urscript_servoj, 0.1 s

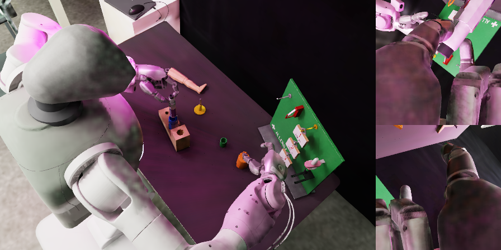R joints 36 -79 37 90 -72 0 16, 462 -320 177, 16 69 -71, -98 22 -1, 63, tips -57 -60 202, -53 -135 201, -26 -78 97, -6 -81 91, 13 -87 80. L joints 54 -62 14 131 -85 -16 -34, 358 16 235, 6 -71 -70, 100 10 -1, 16, tips -47 86 190, -48 112 192, -28 80 95, -8 83 91, 11 89 81. Camera -20 -527 1156, 33 39 -86, 77 -64 0
servoj([0.6297, -1.3735, 0.6450, 1.5708, -1.2603, 0.0083, 0.2828]) # right
rq_move(84) # right
set_thumb([-0.057, -0.060, 0.202]) # right
set_index([-0.053, -0.135, 0.201]) # right
set_middle([-0.026, -0.078, 0.097]) # right
set_ring([-0.006, -0.081, 0.091]) # right
set_little([0.013, -0.087, 0.080]) # right
servoj([0.9390, -1.0766, 0.2410, 2.2814, -1.4819, -0.2797, -0.5945]) # left
rq_move(213) # left
set_thumb([-0.047, 0.086, 0.190]) # left
set_index([-0.048, 0.112, 0.192]) # left
set_middle([-0.028, 0.080, 0.095]) # left
set_ring([-0.008, 0.083, 0.091]) # left
set_little([0.011, 0.089, 0.081]) # left

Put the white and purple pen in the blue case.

rq_move(77) # right
servoj([0.8987, -1.0224, 0.3188, 2.1888, -1.4167, -0.2406, -0.4969]) # left
rq_move(255) # left
